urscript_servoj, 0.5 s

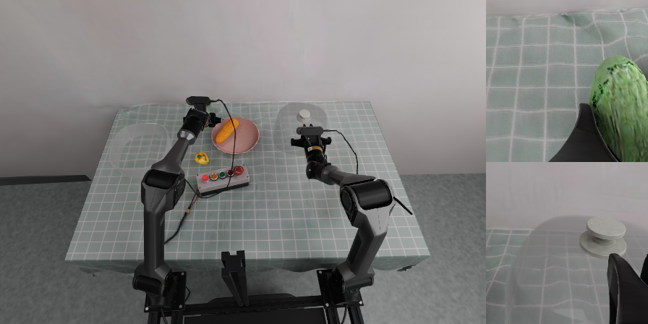R joints 10 107 -55 18 -43 -13, 510 -225 143, 99 -2 -15, -1 -100 1, 17. L joints -17 129 -116 18 40 -21, 592 171 117, 67 4 -74, -3 -100 -8, 42. Camera -107 10 884, 54 1 -84, -2 -100 -2
servoj([0.1722, 1.8758, -0.9557, 0.3070, -0.7526, -0.2210]) # right
rq_move(211) # right
servoj([-0.2933, 2.2496, -2.0286, 0.3225, 0.6998, -0.3640]) # left
rq_move(147) # left

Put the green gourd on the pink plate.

rq_move(209) # right
servoj([-0.3965, 2.3172, -2.2037, 0.2738, 0.8091, -0.3450]) # left
rq_move(255) # left
